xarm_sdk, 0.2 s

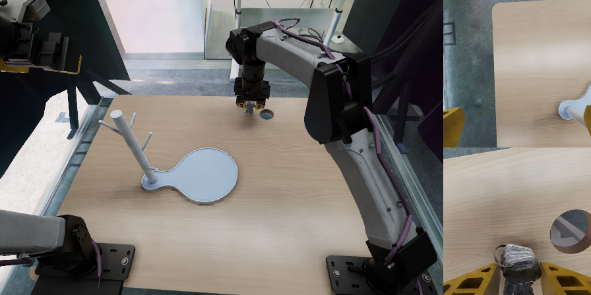R 460 -54 46, 17 -3 -99, -11 -99 2, 31. L 277 351 305, 46 -1 -89, -1 -100 0, 94. Camera -79 -3 554, 59 5 -81, 5 -100 -2
right.set_servo_cartesian([460.1, -54.1, 46.4, 179.1, -9.8, -6.2])
right.set_gripper_position(275)
left.set_servo_cartesian([277.1, 350.8, 305.2, 180.0, -27.7, -0.8])
left.set_gripper_position(850)

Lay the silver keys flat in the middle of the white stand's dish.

right.set_servo_cartesian([460.8, -55.0, 57.0, 179.3, -10.3, -6.3])
right.set_gripper_position(0)
